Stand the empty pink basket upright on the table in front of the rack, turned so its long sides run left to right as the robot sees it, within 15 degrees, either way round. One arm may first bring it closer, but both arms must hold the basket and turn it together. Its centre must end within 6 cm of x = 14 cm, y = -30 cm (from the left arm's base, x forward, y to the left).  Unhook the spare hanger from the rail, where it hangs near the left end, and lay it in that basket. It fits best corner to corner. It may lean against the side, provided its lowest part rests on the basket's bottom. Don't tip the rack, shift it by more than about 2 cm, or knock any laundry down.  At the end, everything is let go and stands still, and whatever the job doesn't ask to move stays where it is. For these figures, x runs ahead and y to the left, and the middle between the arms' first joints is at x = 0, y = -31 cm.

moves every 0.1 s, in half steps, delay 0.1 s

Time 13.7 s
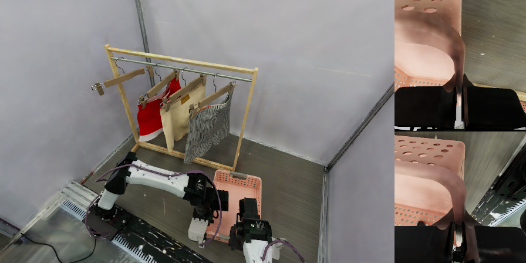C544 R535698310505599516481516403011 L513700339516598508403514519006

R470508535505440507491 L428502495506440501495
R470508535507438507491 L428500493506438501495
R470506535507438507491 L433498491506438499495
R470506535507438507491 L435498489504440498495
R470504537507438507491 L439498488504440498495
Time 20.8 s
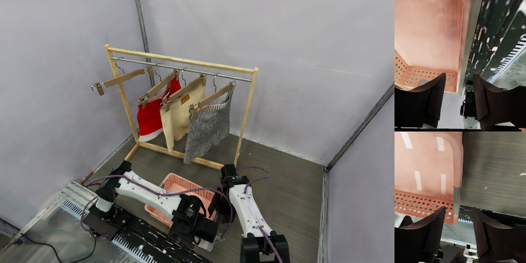C544 R525697330485598512589519459050 L483695324497599509463508407049

R619420472522488462500 L441314603449464451500
R625420474526486458500 L430332599451464449500
R612426481526486460500 L427350591457462445500
R600434488524486464500 L431360588464458442500
R569452495515490473500 L431364586472454437500
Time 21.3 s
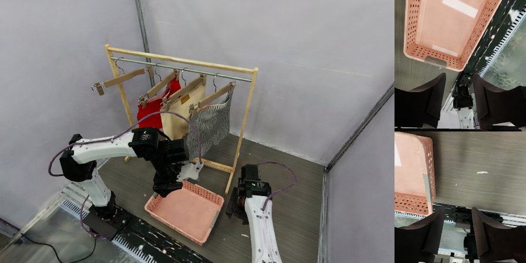C544 R544686325501597524594507466050 L472662347533594488497489401049

R544466502510494481500 L433362588479450432500
R527474507507496487500 L433360586489448427500
R521478508509500489500 L435358586498446423500
R519478510509502491500 L439354586512446423505
R519478510509504491500 L443346591526444420505
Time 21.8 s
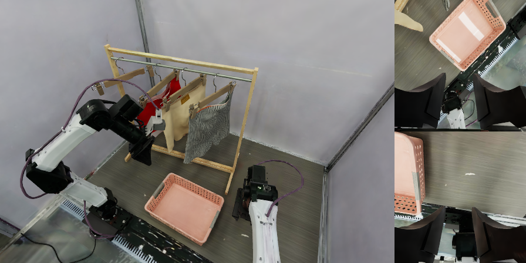C544 R547685323504597525595503470050 L456642368567574506535475410051

R519478510509504491500 L440340594544446424500
R519476510509504491500 L434338598555446429500
R517476510509504491500 L424338599566448440500
R517476512509504491500 L416340600571450453500
R517476512509506491500 L406350599573454469500
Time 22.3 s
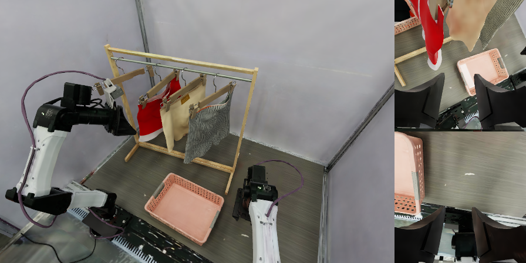C544 R547685323504597525596503471050 L438620389573541556567477429054

R517476512511506491500 L400358598572456481500
R517476512511506493500 L390368597567458493500
R517476512511506493500 L382376595560460500500
R517476512511504493500 L370388591552460505500
R517476512511504493500 L365394587545460509500
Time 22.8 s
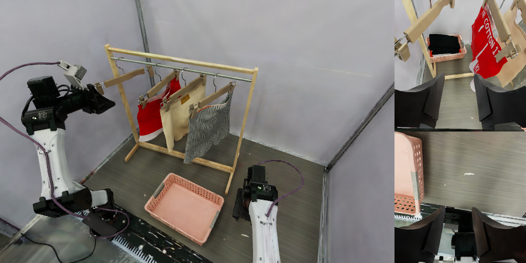C544 R547685323505597525596503471050 L413604409547515587588488454054

R517476512511504493500 L381400566539466510500
R515476512511506493500 L403402547537472514500
R515476512509506493500 L448416519531486513500
R515476512509506493500 L484424496529494515500
R515478512511506493500 L506432484525500515500
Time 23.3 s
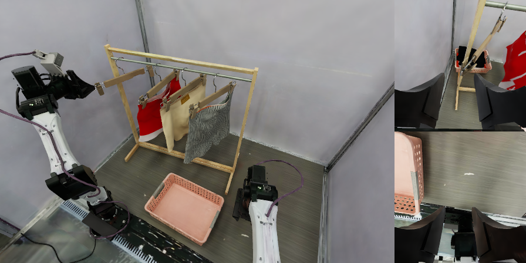C544 R547685323505597525596503471050 L392599422530509595595489471054

R517476512511506493500 L510440483523500514500
R517476512511506493500 L512444483521500514500
R515478512509506493500 L510446483521500514500
R515476512511506493500 L510448483519500514500
R515476512511506493500 L510448483519500514500
R517476512511506493500 L510448483519500514500
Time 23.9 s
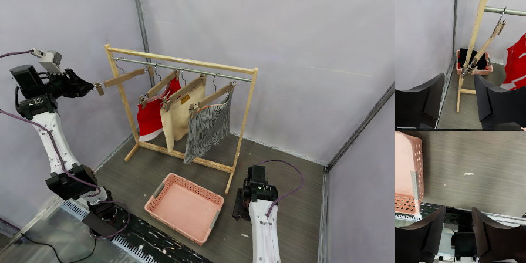C544 R547685323505597525596503471050 L392598422530507595595490471054

R517476512511506493500 L510450485519500512500
R517476512511506493500 L510452485519500512500
R515476512511506493500 L510452485519500512500
R515476512511506493500 L510452485519500512500
R515478510509504493500 L510454485517500512500
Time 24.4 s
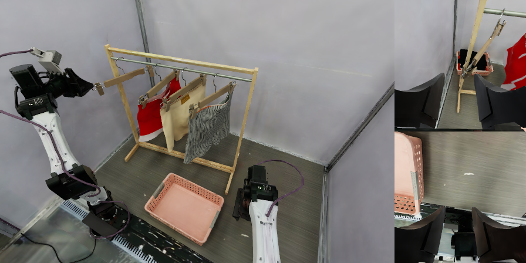C544 R548684323505597525596503471050 L392597422530507595595491471054

R513480509509504493500 L510454485517500512500
R513482509507504493500 L510454485517500512500
R513482509507504495500 L510454485517500512500
R513482507507504495500 L510454485517500512500
R511482507507504495500 L510454485517500512500
R511484507507504495500 L508458485517500512500
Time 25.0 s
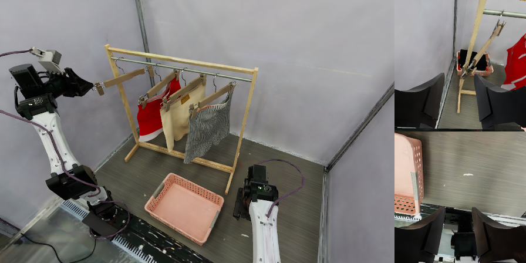C544 R548684324506597525596502470050 L393596422530506595595492471054

R511484509507504495500 L507466487513500509500
R511484509507504495500 L505480490507500507500
R511484509507504495500 L502490496
R511484507507504495500
R511484507507504495500
